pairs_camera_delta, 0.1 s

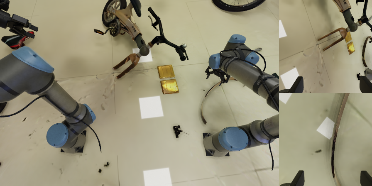R 502 -75 1020, -4 68 73, 71 53 -46, 88. L -545 -314 794, 72 23 66, 69 -12 -71, 88. Camera 1001, -2 -44 -90

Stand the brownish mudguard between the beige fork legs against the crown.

R: position x=+6 y=+6 z=+6 rotation rx=-0.2 ry=+0.2 rz=+1.2 grip=-1 | L: position x=+0 y=+0 z=+0 rotation rx=+0.0 ry=+0.1 rz=+0.0
